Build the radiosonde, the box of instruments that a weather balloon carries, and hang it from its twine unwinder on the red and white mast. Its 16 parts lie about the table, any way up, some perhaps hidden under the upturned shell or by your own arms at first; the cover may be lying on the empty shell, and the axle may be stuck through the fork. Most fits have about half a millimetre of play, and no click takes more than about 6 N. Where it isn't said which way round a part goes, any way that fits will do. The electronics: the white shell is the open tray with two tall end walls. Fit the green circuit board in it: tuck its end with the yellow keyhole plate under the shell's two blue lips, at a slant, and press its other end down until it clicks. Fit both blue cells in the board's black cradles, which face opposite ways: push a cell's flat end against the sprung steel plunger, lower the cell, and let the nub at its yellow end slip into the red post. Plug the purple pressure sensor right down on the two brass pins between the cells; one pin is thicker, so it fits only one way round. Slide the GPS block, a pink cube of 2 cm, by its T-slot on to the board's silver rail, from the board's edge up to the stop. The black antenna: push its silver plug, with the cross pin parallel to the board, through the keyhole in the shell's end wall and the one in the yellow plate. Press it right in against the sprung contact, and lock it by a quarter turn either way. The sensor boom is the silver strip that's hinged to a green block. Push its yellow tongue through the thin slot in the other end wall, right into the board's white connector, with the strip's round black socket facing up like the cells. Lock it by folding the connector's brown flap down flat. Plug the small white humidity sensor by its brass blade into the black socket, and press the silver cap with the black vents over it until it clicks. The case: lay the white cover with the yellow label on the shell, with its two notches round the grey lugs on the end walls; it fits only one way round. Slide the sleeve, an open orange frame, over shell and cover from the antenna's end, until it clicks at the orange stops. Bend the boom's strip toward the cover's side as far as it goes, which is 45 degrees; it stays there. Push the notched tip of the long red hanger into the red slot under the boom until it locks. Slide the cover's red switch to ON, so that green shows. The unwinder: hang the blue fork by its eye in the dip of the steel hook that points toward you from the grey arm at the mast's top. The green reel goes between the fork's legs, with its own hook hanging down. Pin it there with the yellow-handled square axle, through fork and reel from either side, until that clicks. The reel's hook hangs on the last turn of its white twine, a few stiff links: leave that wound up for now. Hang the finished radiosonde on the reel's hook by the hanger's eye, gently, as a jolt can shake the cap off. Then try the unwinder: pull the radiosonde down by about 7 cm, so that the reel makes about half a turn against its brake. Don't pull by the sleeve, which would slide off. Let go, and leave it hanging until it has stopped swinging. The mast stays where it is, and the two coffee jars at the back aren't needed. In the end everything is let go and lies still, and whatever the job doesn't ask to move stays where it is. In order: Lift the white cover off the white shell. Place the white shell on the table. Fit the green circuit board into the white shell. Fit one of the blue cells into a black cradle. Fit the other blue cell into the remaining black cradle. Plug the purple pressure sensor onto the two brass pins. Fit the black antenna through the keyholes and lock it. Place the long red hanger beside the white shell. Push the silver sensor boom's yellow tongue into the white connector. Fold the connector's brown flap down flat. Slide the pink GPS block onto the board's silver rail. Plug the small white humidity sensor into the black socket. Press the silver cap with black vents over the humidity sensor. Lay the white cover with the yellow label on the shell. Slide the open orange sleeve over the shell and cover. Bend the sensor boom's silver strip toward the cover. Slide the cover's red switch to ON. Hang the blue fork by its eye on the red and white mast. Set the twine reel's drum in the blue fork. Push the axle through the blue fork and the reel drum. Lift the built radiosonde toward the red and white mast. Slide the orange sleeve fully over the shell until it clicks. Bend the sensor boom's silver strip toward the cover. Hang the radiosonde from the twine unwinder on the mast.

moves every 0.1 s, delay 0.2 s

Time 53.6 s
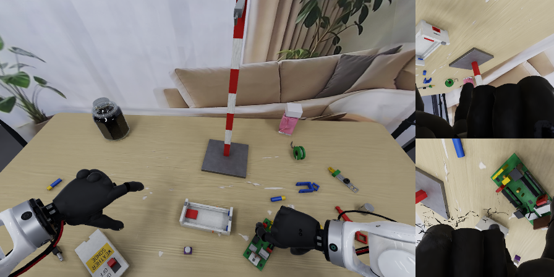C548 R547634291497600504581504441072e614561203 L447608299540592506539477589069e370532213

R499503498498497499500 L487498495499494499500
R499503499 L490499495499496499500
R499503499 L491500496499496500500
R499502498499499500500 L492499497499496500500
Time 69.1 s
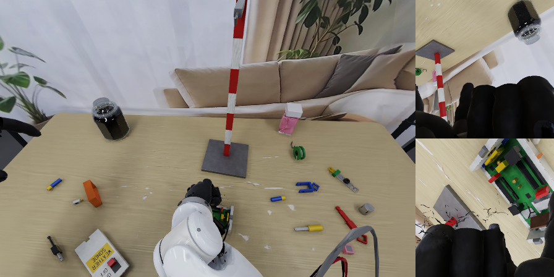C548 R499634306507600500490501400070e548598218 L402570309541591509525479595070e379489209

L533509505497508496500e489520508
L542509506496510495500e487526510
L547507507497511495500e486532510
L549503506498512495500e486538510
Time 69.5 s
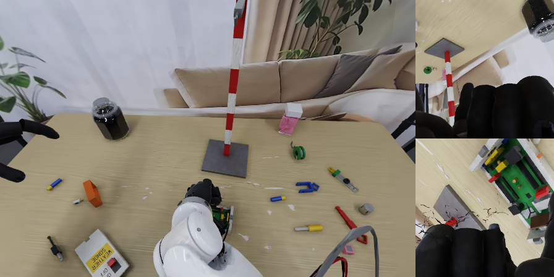C548 R499634306507600500490501400070e548598218 L412573310544590502532482593070e377495211

L549498505498512495500e487543508
L545493504500511495500e489547506
L538488504502510496500e491551504
L529485504503508497500e495553501
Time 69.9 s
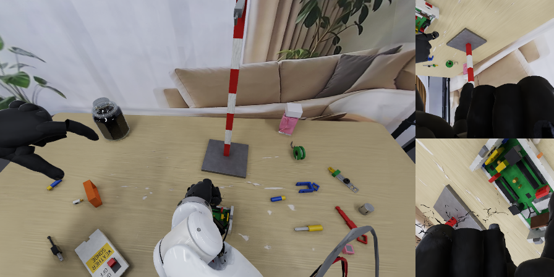C548 R499634306507600500490501400070e548598218 L430574312549587490546484587070e371510214

L518482506505505498500e498555498
L506480507506502498500e503554495
L491483505505498500500e506555489
L479486505505495501500e510553486
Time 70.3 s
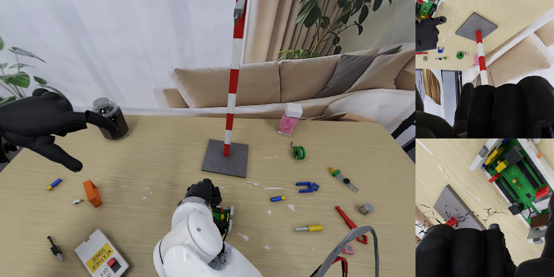C548 R499634306507600500490501400070e548598218 L440569313550586489554479581070e370531214

L469489504505492501500e513548484
L460494501504489501500e516545482
L454500498502487502500e518540480
L452504494501487502500e519535481
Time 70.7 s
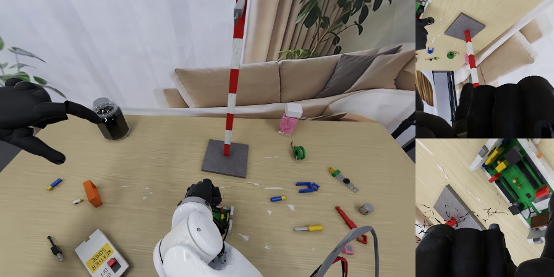C548 R499634306507600500490501400070e548598218 L431565315548588498549476584070e374551209

L453507491500487502500e519529482
L456509489499487502500e517524483
L463509488498489502500e515518486
L472508489499492502500e511513489
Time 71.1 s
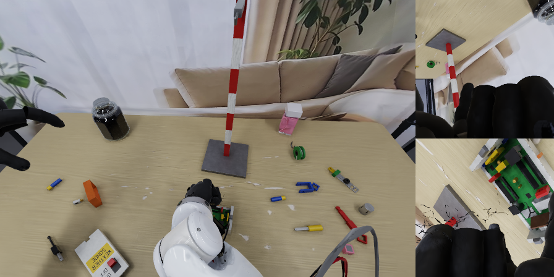C548 R499634306507600500490501400070e548598218 L412567312544590506534477591070e381565202

L483504493499495501500e507508493
L493502497e503503497
hold
hold
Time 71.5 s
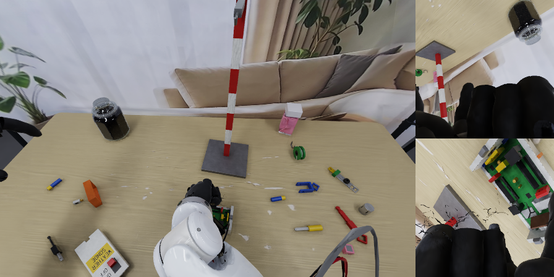C548 R499634306507600500490501400070e548598218 L402570309541591508525480595070e385569198

hold
hold
R514495503500498500460
R528491506500496501460
R537489508501496501473
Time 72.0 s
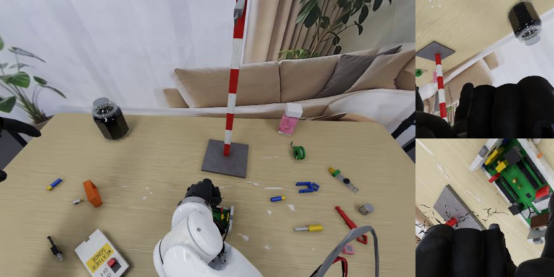C548 R500634307507600500491501400060e550598218 L402570309541591508525480595070e385569198

R524492505501498501494
R525495505501498501500
R530496505501495502500
R539496508502496501500
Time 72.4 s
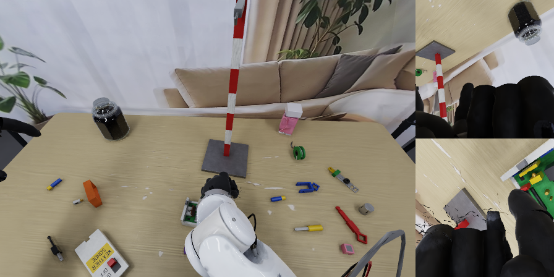C548 R510630309507600501495501400023e558598217 L402570309541591509525480595070e385569198

R526497505
R526500505501497500500
R530502505500495501500
R540502508501496501500
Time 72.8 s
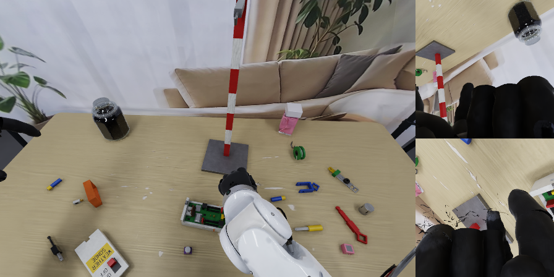C548 R522629312504600503501503400023e569596214 L402570309541591509525480595070e385569198

R527501505
R527504504501498500500
R529507505500495501500
R537508507500496500500
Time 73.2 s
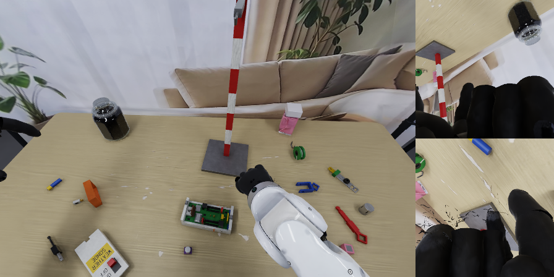C548 R534629314502600504506504400023e578593212 L402570309541591509525480595070e385569198

R528506505
R522508503500498500500
R519509502500497501500
R521509502
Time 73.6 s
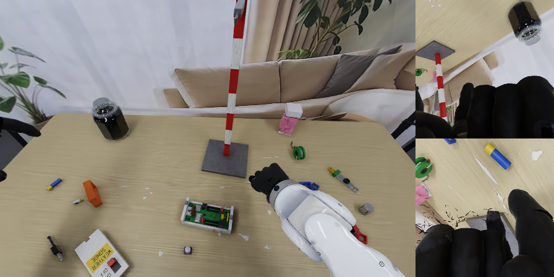C548 R545631317501600505512505401023e586589210 L402570309541591509525480595070e385569198

R516508502500499500500
R512507501
R510506500500499500500
R508505500
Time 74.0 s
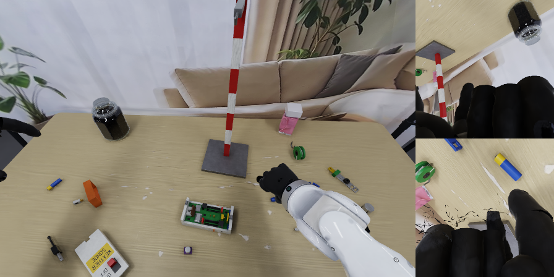C548 R551633318500600506514506401023e590587209 L402570309541591509525480595070e385569198

R508505500500499501500
R508505500
R509505500499499500500
R505504499
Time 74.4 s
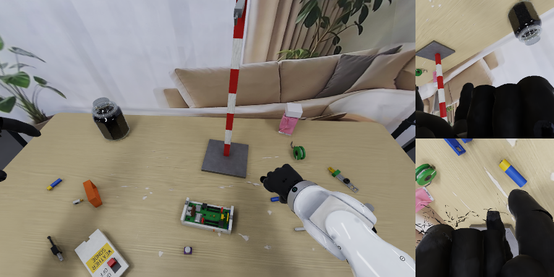C548 R554634319499600507515507401023e591586208 L402570309541591509525480595070e385569198

R503503499
R501502499
R501502499
hold
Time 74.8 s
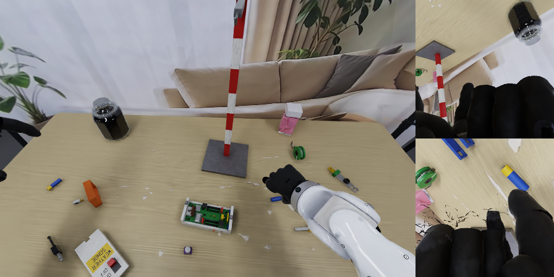C548 R556635319499600506516506402023e592586208 L402570309541591509525480595070e385569198

hold
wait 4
R506511502498500500500
R511521504495500499500
R509516504496500499500
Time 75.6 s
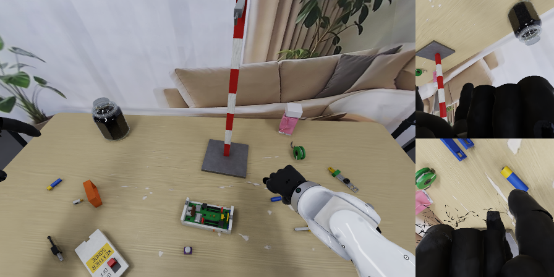C548 R556636319499600505516506401023e592586208 L402570309541591509525480595070e385569198

R505512505497500500500
R505513504496500500500
R506513504496501499500
R505510504
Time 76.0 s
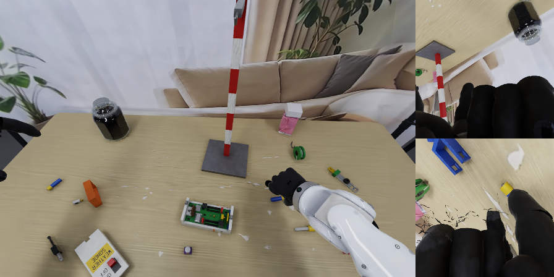C548 R560643320500600499516499401023e592586211 L402570309541591509525480595070e385569198

R502506502
R501505501499499500500
R500505502
R501506502498500500500
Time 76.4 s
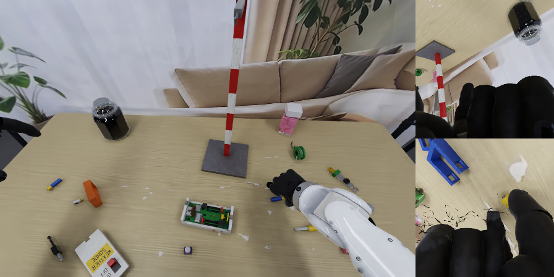C548 R562647321500600496515496401023e591586213 L402570309541591509525480595070e385569198

R501507502
R501506502
R501505502
R500502502
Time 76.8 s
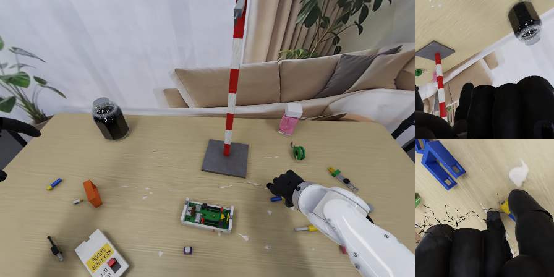C548 R563650321500600494515494401023e591586214 L402570309541591509525480595070e385569198

hold
R498499501
R498499501
hold
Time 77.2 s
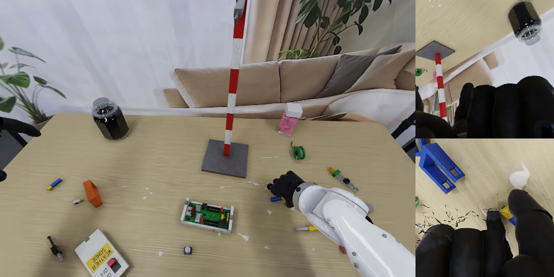C548 R563651321500600494515494401023e591587214 L402570309541591509525480595070e385569198

hold
R499501500
R500503500
R500504500
R501504500
R500502500
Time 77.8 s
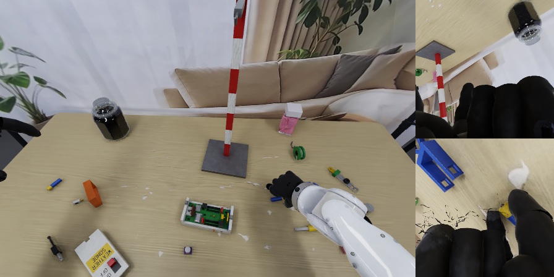C548 R563651322500600495516495401023e590587214 L402570309541591509525480595070e385569198

hold
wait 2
R499502499499500500493
R498503499499500500493
R499503499499500500483
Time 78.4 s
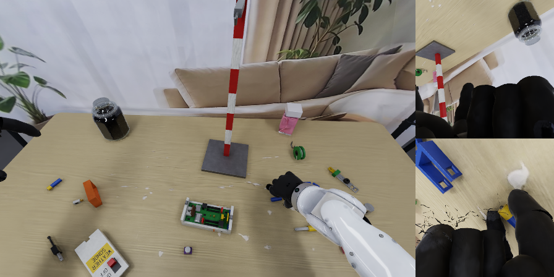C548 R563652322500600494516494401021e590587214 L402570309541591509525480595070e385569198

R500502499500500500487
R501501499500500500493
R500501499500500500493
R500501499499500500493
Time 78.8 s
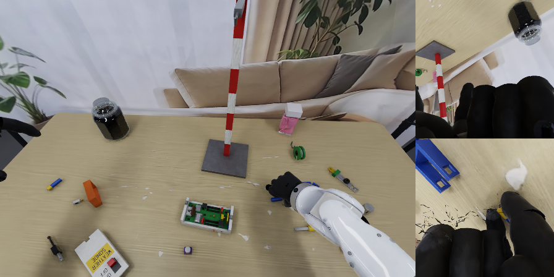C548 R562652322500600494516494401012e590587215 L402570309541591509525480595070e385569198

hold
hold
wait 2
R501492499 L511510500500500499516
R500483500 L522521500499500498516
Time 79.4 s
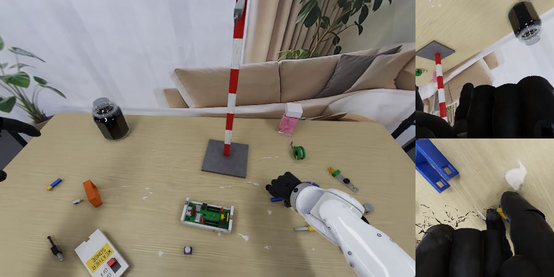C548 R562652321500600494516494401012e590587215 L402570309541591509525480595070e385570198

R500477501 L529526499499501497508
R500485501 L519516499e503501493
R494484499501501498493 L519516499499501498500e500498493
R488478497501503497493 L522523499
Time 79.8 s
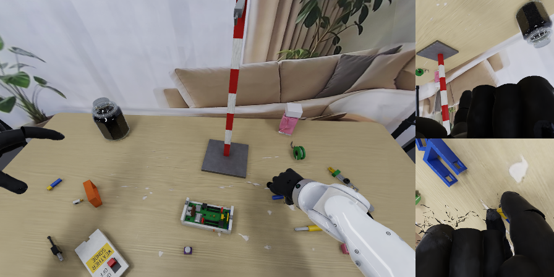C548 R562647321500600493516493401012e591586215 L409577309544590508524479595085e389574196

R481472498502502498493 L529527499498501498500
R487483498 L519516499
R482488497501502497493 L519515499499501498500
R474487494501505495493 L523520500499500498500e506505497
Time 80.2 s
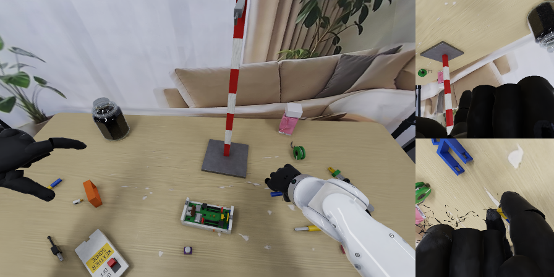C548 R559640320503600493512493401012e590587214 L417585309545589507524480595085e391575194

R462483494502505496493 L529525500498500497500e508507496
R476488497502502498493 L518517499
R475491497501502497493 L519516499499501498500
R473490495501505495493 L523520500
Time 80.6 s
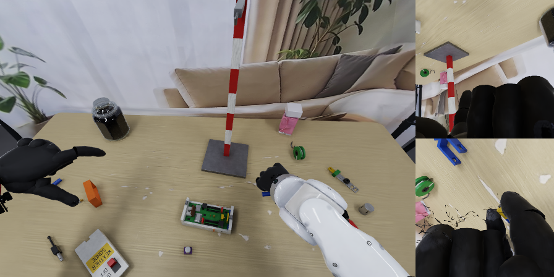C548 R549635318510599494505494400012e583591216 L426593309548587505523481596085e394578193

R460488494502505496493 L529526499499501497500
R475492497502502497493 L519515499
R475495496501502497493 L518516500499500498500
R473495494501505495493 L522521501499500498500
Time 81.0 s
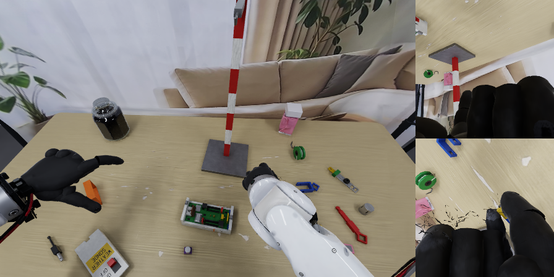C548 R539632316516599495499495400012e575594219 L434601309551586504523482596085e399582192

R461495493501505495493 L529526499498501497500
R475497496501503497493 L518515500
R475500496501503497493 L518515500499500498500
R473501494501505494493 L522521501499500498500
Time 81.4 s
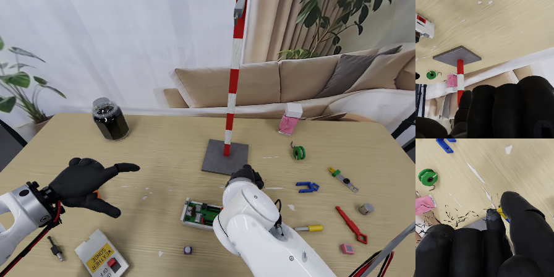C548 R529630313522597495492496400012e565596222 L443609308553585503523483596085e403585192

R461501492500505495493 L529527499498501498500
R476501496500503497493 L518516500
R480505497501502497493e474501497 L518515500499500498500
R479509496501504495493e467500496 L522520501499500498500
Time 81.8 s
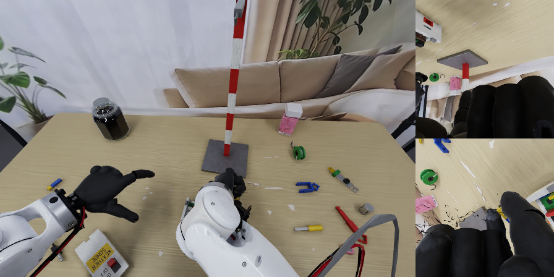C548 R518630311529596494485498401012e554596225 L451617308555584502522484596085e408588193

R471514492500504497493 L526524499498501497500
R482510494500503497493 L518516500
R493508498 L514513500
R499508501e491500493 L514512501500500499500
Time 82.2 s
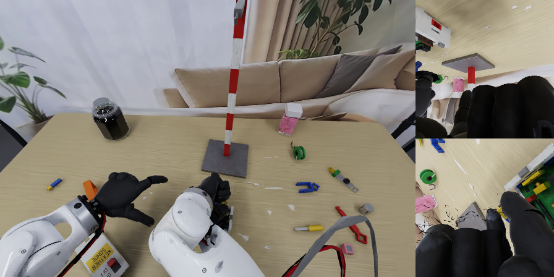C548 R510634309534594493480500402012e543596224 L459624308557582500522484596085e412590194

R499508501e491500491 L514512500
R499509498 L511510500
R501507500 L509508500499500499500
R501505501 L507506500
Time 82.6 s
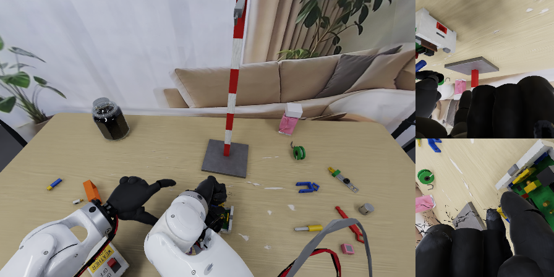C548 R508637309535594493480501402012e540596223 L464629308558581500522484596085e414591194

R500504500 L506505501
R500504500e495500494 L506505501
R500504500e494500494 L506505500
R500505499 L506505500500501499500
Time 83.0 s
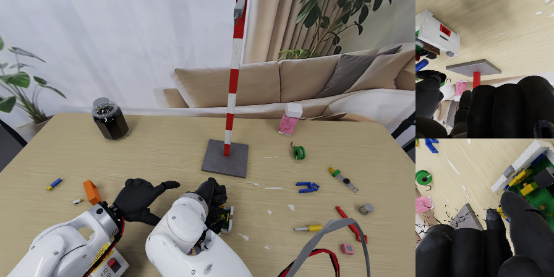C548 R508638309535593494480501402012e540596222 L466631308559581500521485597085e416592195

R500503500 L504503500
L502501500
hold
hold
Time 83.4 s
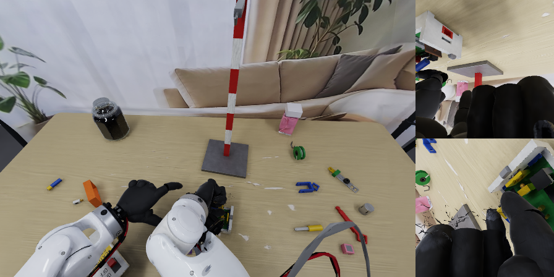C548 R508640309535593493479500402012e538596221 L468633308560580499521485596085e417593196

L505514506495499505500
L507526510490499510500
L507519509492499508500
L507515506496500504500
L507517503497500503500
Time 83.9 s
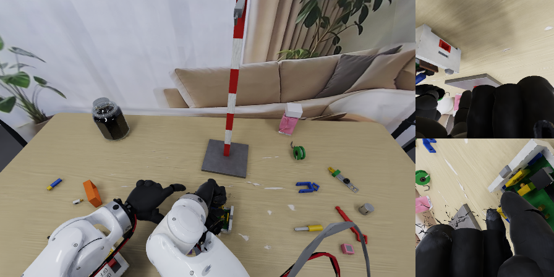C548 R508640309535594493479501402012e538596221 L469639310553584493521495598085e419594200

L506518502498500502500
L505514502498500502500
L502508501
L503506500500499500488
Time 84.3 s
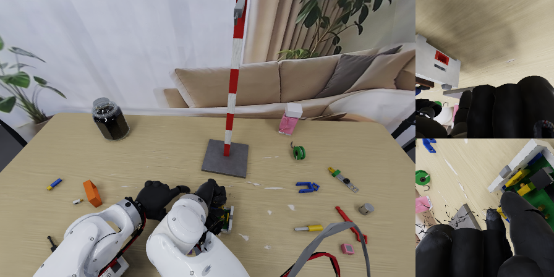C548 R508640309535594493479501402012e538596221 L472645312550586489522499598085e421595203

L503507499500499500488
L504508498500500500494
L502506499
L504501499
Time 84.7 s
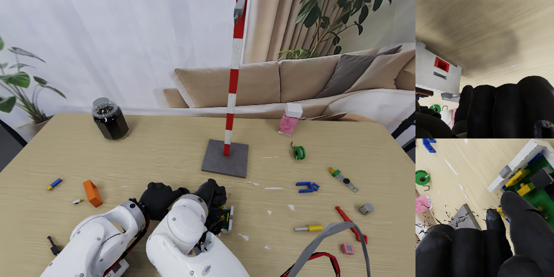C548 R508640309535594493479501402012e538596221 L473648312550586489521500598076e422595204

L507496498
L506496498500500500460
L502499499500500500460
L499501499499500501460
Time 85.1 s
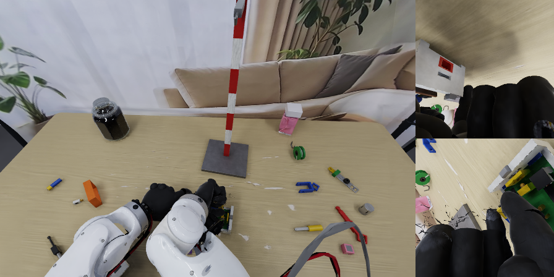C548 R508640309535594493479501402012e538596221 L475648311550586490521500598072e423596204

L499501499499500501460
L500501499500500500460
hold
hold
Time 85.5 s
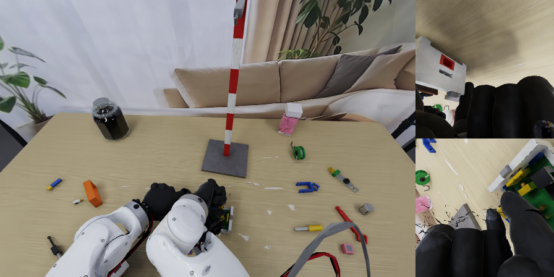C548 R508640309535594493479501402012e538596221 L475648311549586489521500598069e423596204

hold
hold
R500503500499499501494
R500506501498497502494
R501506501498497501494
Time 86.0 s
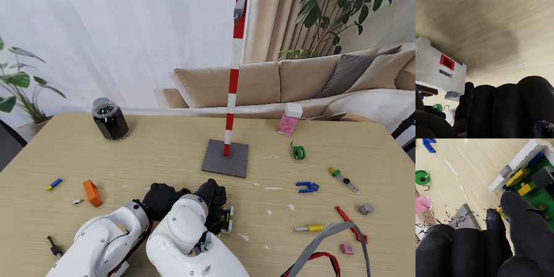C548 R508640309534594493480500402012e538596221 L475648311550586490521500598069e423596203

R501505501499498501494
R498506501499498502494
R498505501500499502494
R497503501500500502494
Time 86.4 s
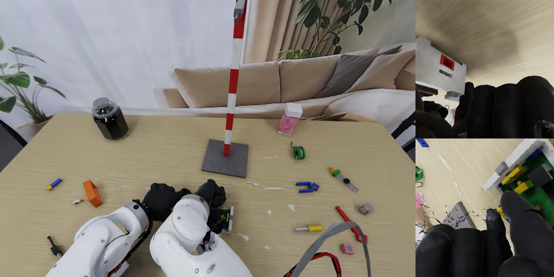C548 R508642310532594493483498401012e539596221 L475648311550586490521500598069e423596203

R497503500500500503494
R496504500500499503494
R498505499500499502494
R500506499500500502494
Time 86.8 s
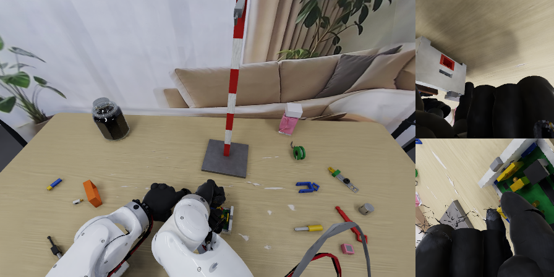C548 R506643310529596493484498401012e539596220 L475648311550586490521500598069e423596203

R500506499
R500506499500500502494
R500504499
R501503499
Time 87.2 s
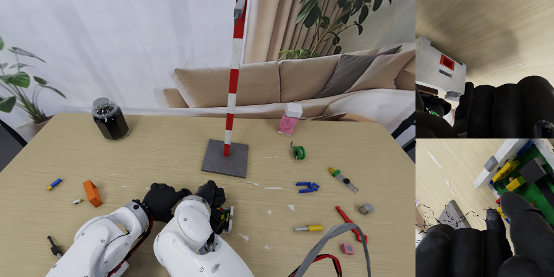C548 R506645310526596494484498401012e540596220 L475648311550586490521500598069e423596203

R501502499
R501502498
R501502498
R501502499
R501502499
R501502499
R501501499499500499514
R501500500499500499509
R501497500500500500511
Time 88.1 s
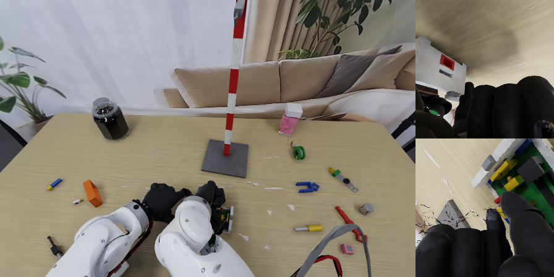C548 R506645310525597494484498401012e540597219 L475648311550586490521500598069e423596203

R501495500500500500506
R496491499502503504500
R489488499504506509500
R491492500502504506500
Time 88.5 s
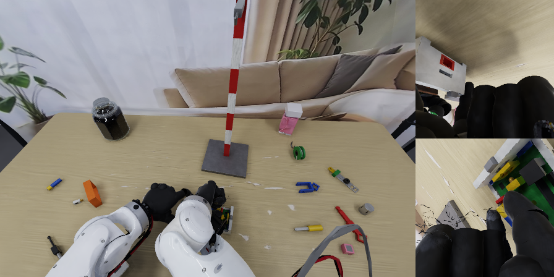C548 R506644310524597494484498401017e540597219 L475648311550586490521500598069e423596203

R497496501
R500498501
R500498501
R500498501
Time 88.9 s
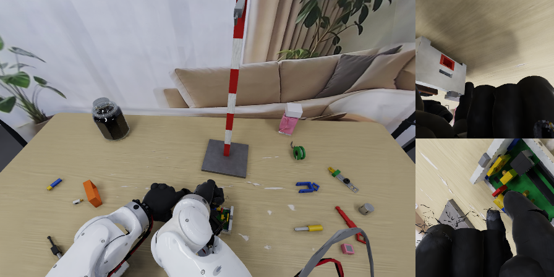C548 R504642310518598495480499402017e539597218 L475648311550586490521500598069e423596203

R500498501
R499498501
R499498501
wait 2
R500500501501500500487
R500500500500500500487
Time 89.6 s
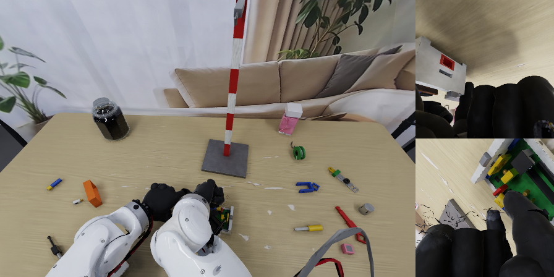C548 R504642310518598495479499402017e539597218 L475648311550586490521500598069e423596203

R500503500
R500506500500500500505
R500508500
R500508500500500500505
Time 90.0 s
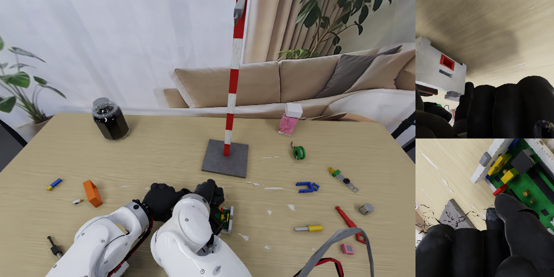C548 R504642310518598495479499402003e539597218 L475648311550586490521500598069e423596203

R500508500500500500505
R501510499
R501511498
R502512497
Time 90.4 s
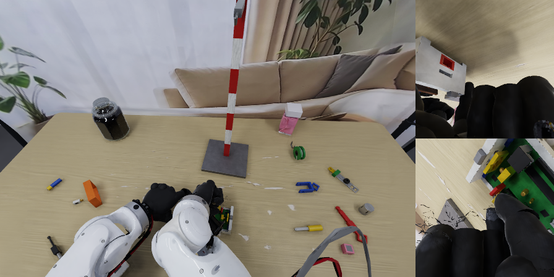C548 R503644311518598497480501402003e539596218 L475648311550586490521500598069e423596203

R502507498
R501506497
R500500500500500500500
hold
